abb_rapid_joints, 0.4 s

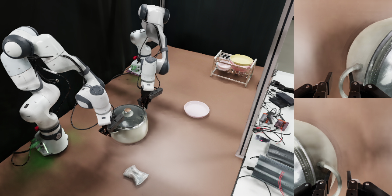R joints 15 -17 21 -169 33 156 11, 287 -330 110, 1 17 -98, -13 -98 -17, 32. L joints -32 28 -28 -113 10 145 -55, 332 -30 108, -3 -17 -98, -15 -97 17, 34. Camera 983 -1078 1122, -41 69 -60, 86 51 0
T_ROB_R: MoveAbsJ [15.3,-17.3,20.6,-169.2,33.3,156.4,11.4], vmax, fine, tool0;
T_ROB_R: g_MoveTo 31.9;
T_ROB_L: MoveAbsJ [-31.9,28.3,-27.5,-113.3,10.2,145.4,-55.0], vmax, fine, tool0;
T_ROB_L: g_MoveTo 33.7;

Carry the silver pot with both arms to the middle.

T_ROB_R: MoveAbsJ [15.3,-17.3,20.6,-169.4,33.4,156.5,11.3], vmax, fine, tool0;
T_ROB_R: g_MoveTo 0.0;
T_ROB_L: MoveAbsJ [-31.9,28.3,-27.5,-113.2,10.2,145.3,-54.8], vmax, fine, tool0;
T_ROB_L: g_MoveTo 0.0;
